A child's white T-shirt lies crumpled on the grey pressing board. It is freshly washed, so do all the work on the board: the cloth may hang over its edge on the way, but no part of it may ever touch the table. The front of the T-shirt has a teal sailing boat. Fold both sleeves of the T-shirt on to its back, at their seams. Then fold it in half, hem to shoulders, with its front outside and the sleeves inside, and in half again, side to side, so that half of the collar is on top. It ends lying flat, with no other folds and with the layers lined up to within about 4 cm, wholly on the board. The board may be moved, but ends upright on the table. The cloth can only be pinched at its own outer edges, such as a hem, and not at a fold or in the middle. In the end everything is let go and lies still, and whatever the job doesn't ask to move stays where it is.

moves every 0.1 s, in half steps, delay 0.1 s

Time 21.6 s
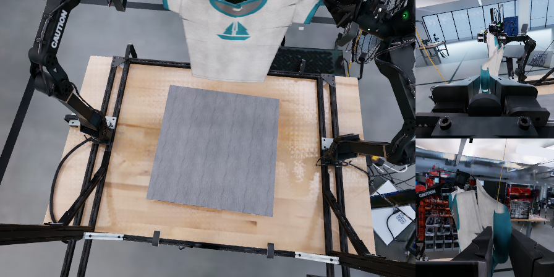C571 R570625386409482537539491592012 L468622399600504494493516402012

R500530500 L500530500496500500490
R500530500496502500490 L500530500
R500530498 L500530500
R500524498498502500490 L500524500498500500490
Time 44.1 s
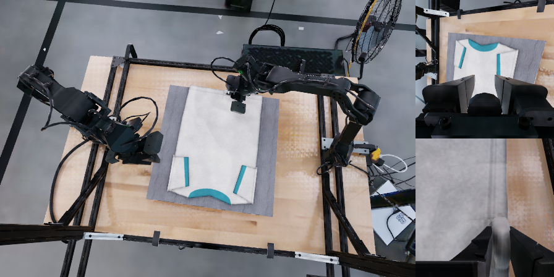C571 R520723373448580529515475596012 L464679290556579476418557498027

R490422431522500496490
R490416423516500497490
R487416421516500499490
R489420419514502499490
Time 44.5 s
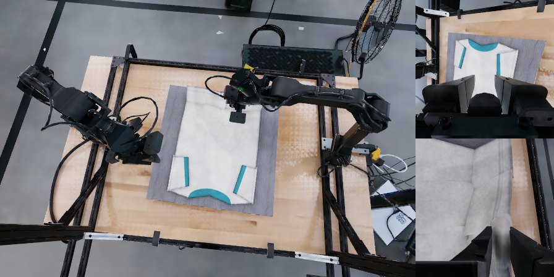C571 R517707360450576541513460591012 L464679290556579476418557498027

R487428413510502499490
R488434409
R486438405
R490462433502500500490
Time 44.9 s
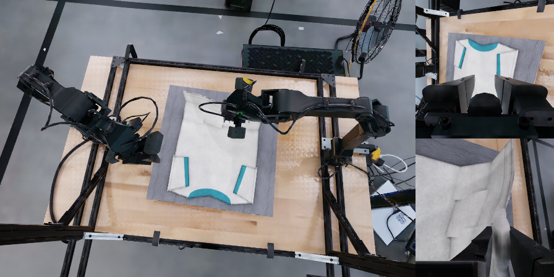C571 R514692342450574546513454588012 L464679290556579476418557498027

R495482460
R496492474504500500490
R496492474
R496492472
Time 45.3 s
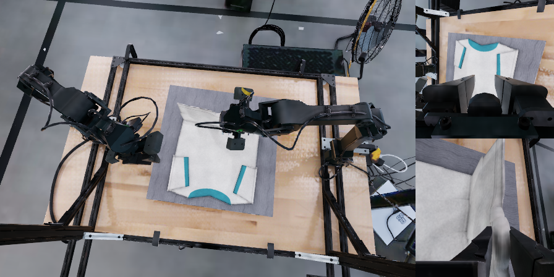C571 R513688333450573547512452587012 L464679290556579476418557498027

R496490472502500500490
R496490472
R496494476
R496496476504500500490
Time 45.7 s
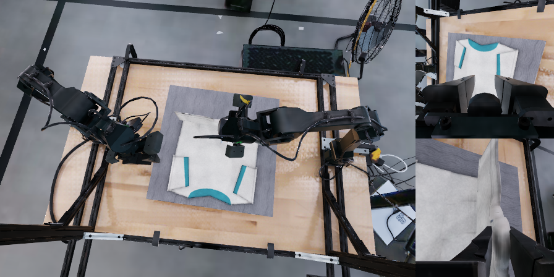C571 R512686327450572548512451586012 L464679290556579476418557498027

R496502476
R498504472506500500490
R496504470506500500490
R496504472506502500490
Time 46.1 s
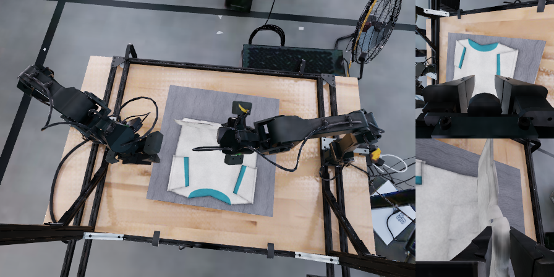C571 R511687322450571550512448584012 L464679290556579476418557498027

R496502472504502500490
R496504472504500500490
R496502474504500500490
R496508476504500500490
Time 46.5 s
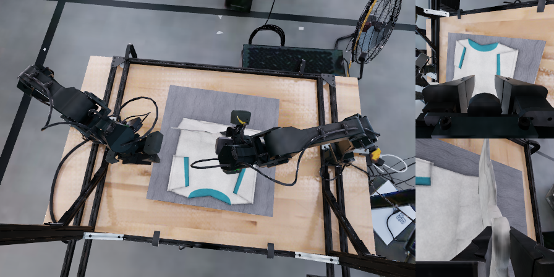C571 R510687317451569553511445583012 L464679290556579476418557498027

R496512476504500500490
R496516474504500498490
R496516474504500500490
R496514474504500500490
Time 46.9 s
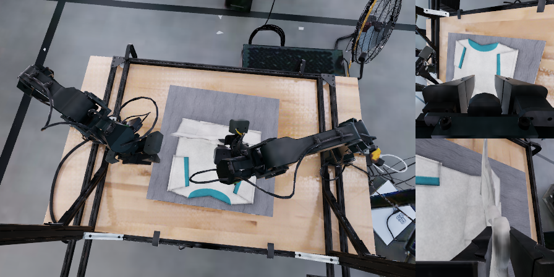C571 R509690312451568555511442581012 L464679290556579476418557498027

R496514476506500500490
R496514476
R496514478
R496514478504500500490
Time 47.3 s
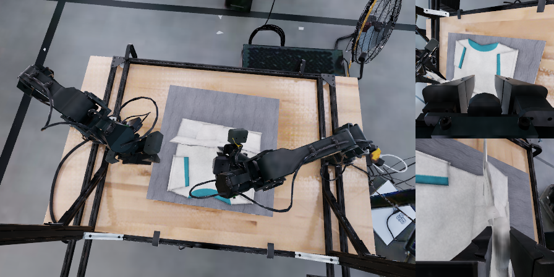C571 R508692307451566557511440579012 L464679290556579476418557498027

R496516478
R496516476504500500490
R496516476
R496518476504500500490
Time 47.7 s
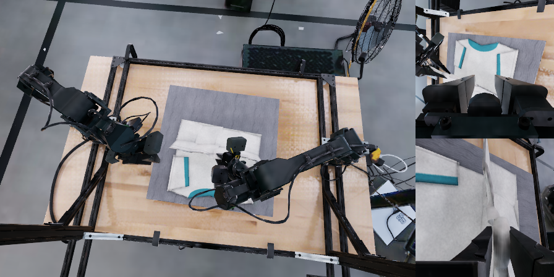C571 R508696302451565558510438578012 L464679290556579476418557498027

R496516476
R496516478504500500490
R498516480
R498518480504500500490
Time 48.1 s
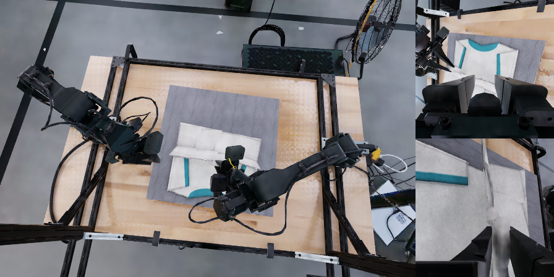C571 R507699297451564560510436576012 L464679290556579476418557498027

R498518480504500500490
R496518478504500500490
R496520480504500500490
R496520480504500500490
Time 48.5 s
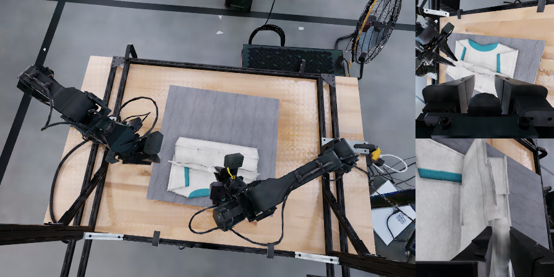C571 R507703293451562561510434575012 L464679290556579476418557498027

R496520480504500500490
R496520478504502500490
R498518480
R499518482
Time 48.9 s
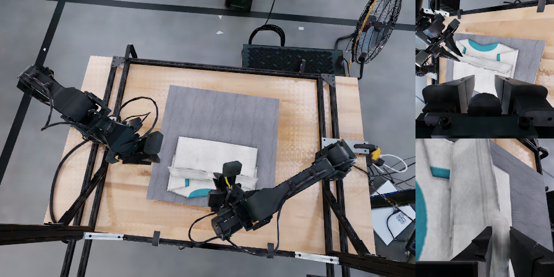C571 R506707289452561563510432573012 L464679290556579476418557498027

R497520482
R496520480
R496520480
R496522480
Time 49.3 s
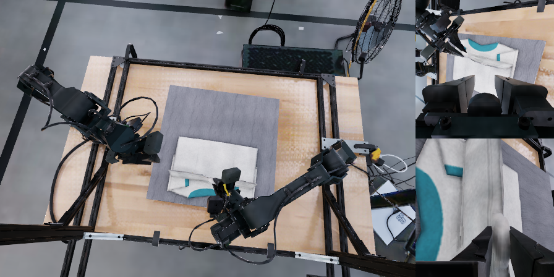C571 R506711286452561564510432573012 L464679290556579476418557498027

R496522478
R496522480
R497518482
R497518486498500500490
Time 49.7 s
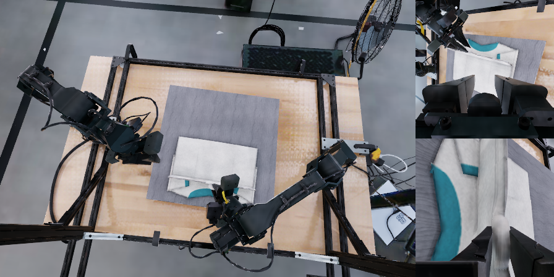C571 R505716282452561564510432572012 L464679290556579476418557498027

R499518488
R499516488
R499516490498500500490
R497514492
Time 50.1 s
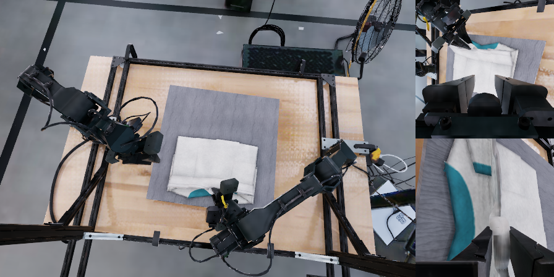C571 R505719279452561563510432573012 L464679290556579476418557498027

R499514492
R499510492498500500490
R499510492
R500510494
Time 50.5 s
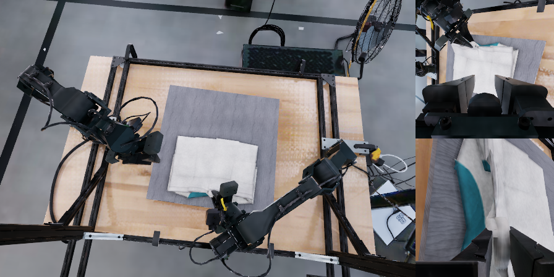C571 R505721278452562562510433574012 L464679290556579476418557498027

R498508494
R498508494498500502490
R500508494
R500510494
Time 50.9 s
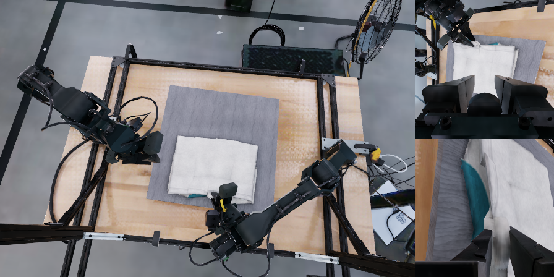C571 R504723276452562562510434574012 L464679290556579476418557498027

R500508494
R500508494
R500508494
R498510496498500500490
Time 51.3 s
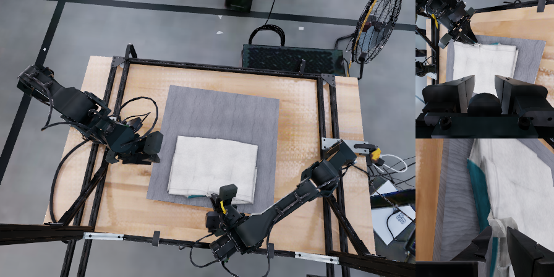C571 R504724275451562562511434574012 L464679290556579476418557498027

R498510494
R500508496
R502506498
R502506500
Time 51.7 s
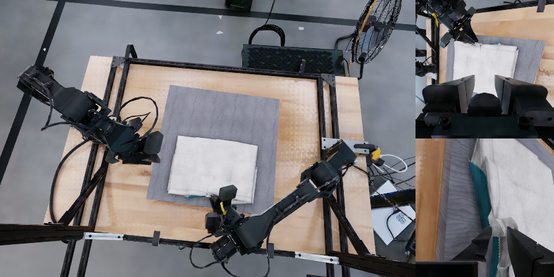C571 R504725275451561562511434574012 L464679290556579476418557498027

R500506500
R500506498
R500504498
R500504498
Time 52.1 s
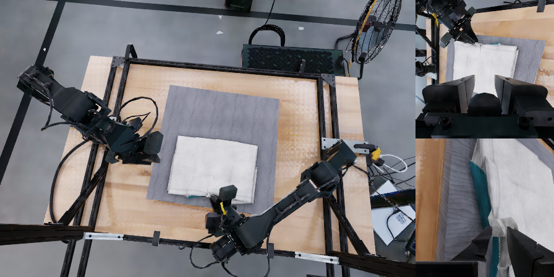C571 R504725275451561562511434574012 L464679290556579476418557498027

R502506500
R500504500
R502504500
R500502498498500498517
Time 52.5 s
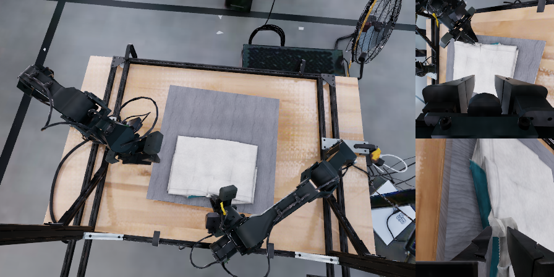C571 R504725275451561562511434574012 L464679290556579476418557498027

R500504498498500498517
R500502498498500500514
R500496502
hold
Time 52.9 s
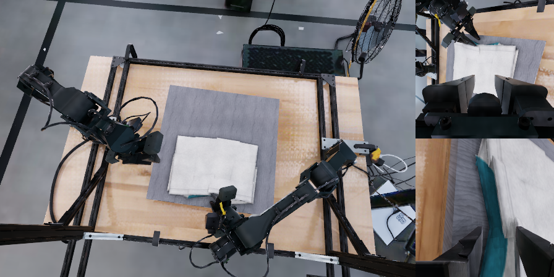C571 R504726274452563561510435575028 L464679290556579476418557498027

hold
hold
R508454497498500506500
R516412495497500512500
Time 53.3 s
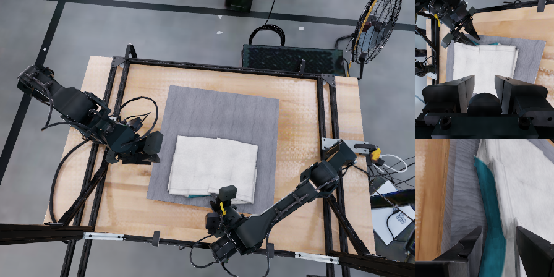C571 R504725274451563561511435576028 L464679290556579476418557498027

R534394503493500519500
R553404516492500521500
R535450513495500512500
R512484505
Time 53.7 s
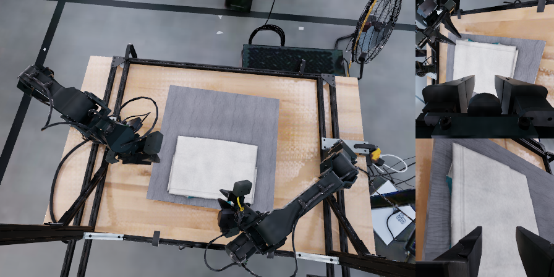C571 R511707275444559558518440578028 L464679290556579476418557498027

hold
hold
hold
hold
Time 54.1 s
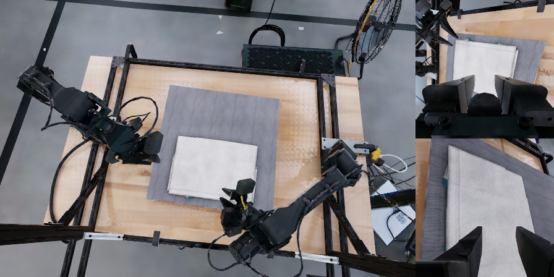C571 R512706276443559558518440578028 L464679290556579476418557498027

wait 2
R507504507498490498506 L502510506504500504506
R513510515496480494506 L505522510509500507506
R516512521493476493500 L505526512511498507500
R511506513496486496500 L502518506506500505500
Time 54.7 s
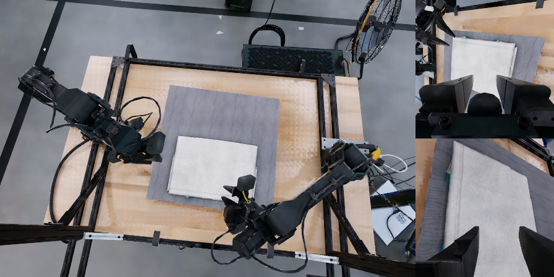C571 R513707278440561552510442581033 L465681292554582479416555499033

R511508513496484496500 L503518508506500505500
R513508517494480495500 L503522510509500507500
R516512521493476493500 L505526512513498507500
R511508513498484494500 L505518508508500505500
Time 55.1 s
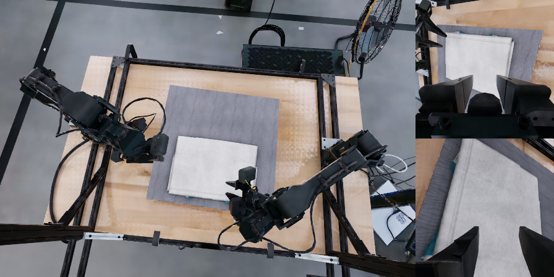C571 R516709281437566541497445584033 L466685293550585483414551502033

R511508513498484496500 L503516510506500505500
R515508517496480494500 L503522512509500507500
R518512521493476493500 L505526512511498507500
R511508513496484494500 L502518506508500505500
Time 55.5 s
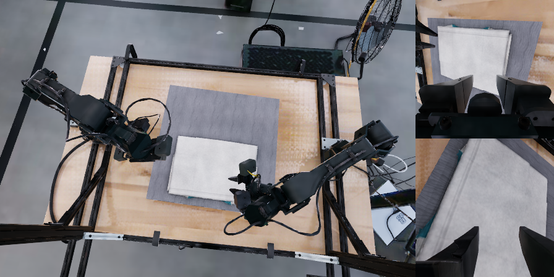C571 R518711284435570531484448584033 L466689295547588488412548504033

R511508513496484496500 L503518508508500505500
R515508517496480494500 L503520512509500507500
R518510521493476493500 L505526514511500509500
R511508511496484494500 L503518508508500505500
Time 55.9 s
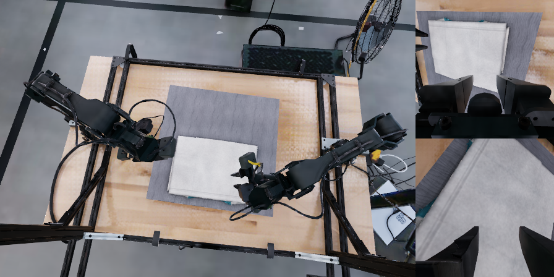C571 R521712288435574519471453583033 L467693297543590494410543507033

R511508513496484496500 L503518508508498505500
R515510517496480494500 L503522510509498507500
R518512521493476493500 L505526512511500507500
R511506511496484496500 L503518508506500505500
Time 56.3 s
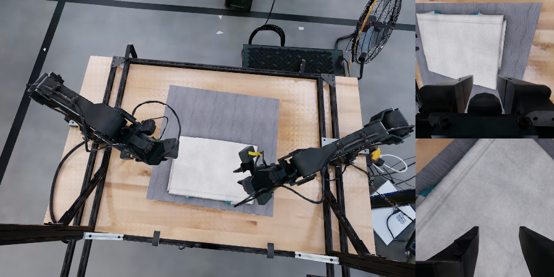C571 R523714291437577508459458581033 L468697299539592499408539508033

R511506511496484496500 L503518510508500505500
R515508517496480494500 L505520512509500507500
R518512521493476493500 L505524512511500509500
R513508513496484496500 L503516508508500505500
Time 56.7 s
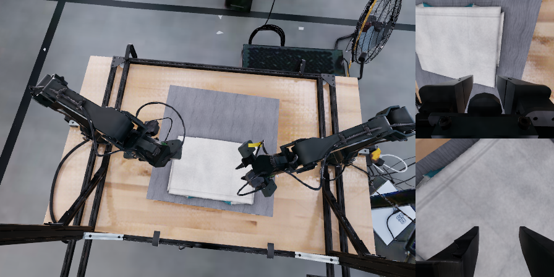C571 R526716294439579497447463576033 L469701301535594505407534510033

R513508513496484494500 L503516508508500503500
R515508517496480494500 L505520512508500505500
R518510521493474493500 L505526514511498509500
R513506511496484496500 L503518508506500505500
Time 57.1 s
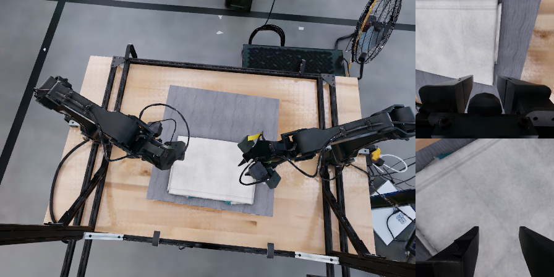C571 R528718297444581486437468571033 L469705303531594510405530512033

R513508511498484496500 L503516508508500505500
R515510517496480494500 L503520510509500507500
R518510523493476493500 L505524512511500507500
R513508513496484494500 L503516508508500505500
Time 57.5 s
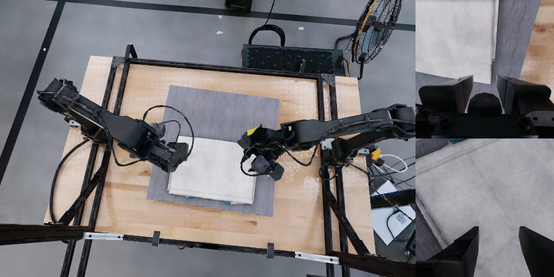C571 R531719300449583476427473563033 L470709305527595516404525513033

R513506511498484496500 L503516510508498505500
R515508515496480494500 L505520510509500507500
R518510521493476493500 L505526512511500507500
R511506513496484496500 L503516508506500505500
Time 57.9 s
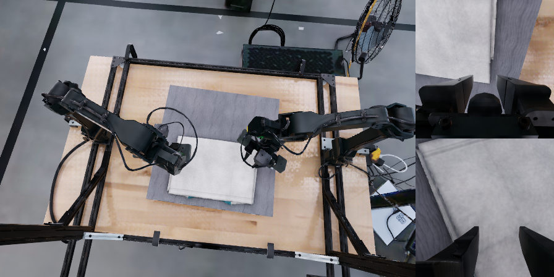C571 R534721303457584466418479553033 L471713307523595521403520514033

R511506513496486496500 L501516508506500505500
R513508513496482494500 L503518510508498505500
R515508517496480494500 L503522510511500507500
R513506513496482496500 L505518510508500505500
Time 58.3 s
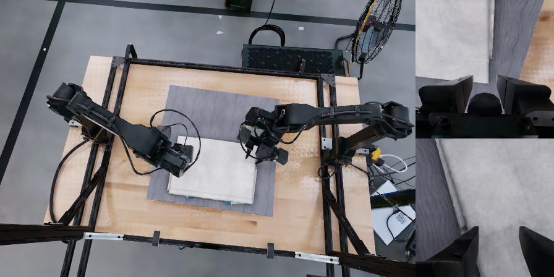C571 R536723306464584459412484544033 L471717309519594527402516515033

R511506513496484496500 L503516508506500505500
R511506513496486496500 L503514508506500505500
R511506511498486496500 L503514508506500503500
R509506511498488496500 L502512506506500503500
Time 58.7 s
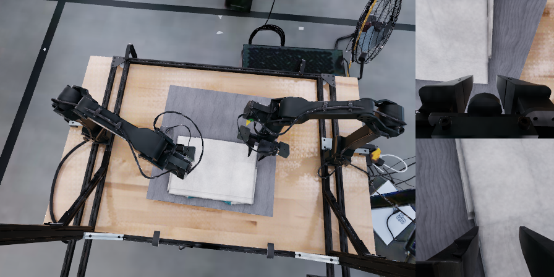C571 R538724308471583452407488534033 L472720311516594531402511515033

R509504509498490496500 L502510506504500504500
R507504509496490496500 L502510506504500504500
R504502506498492498500 L502508504
R504504506498492498500 L500508504504500502500
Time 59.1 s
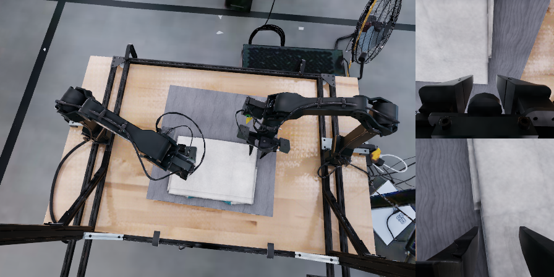C571 R540725310477583449404491528033 L472722312514593534402509515033

R504502506498492498500 L500508504
R506504505498494498500 L500508504504500504500
R506504505498492498500 L500508504
R506504505498492498500 L502508504504500504500
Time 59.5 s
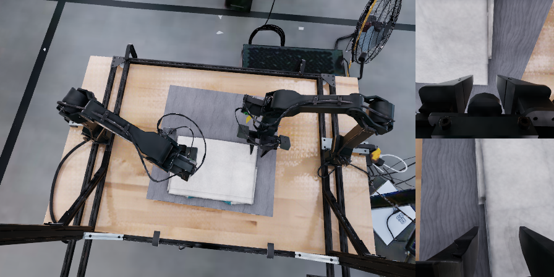C571 R541725311481582446403492523033 L473723312513593536402507516033

R505502508498492498500 L502508504
R504502506500494498500 L500506504504500504500
R505504508500494498500 L500506504
R506504505498492498500 L502508504504500502500
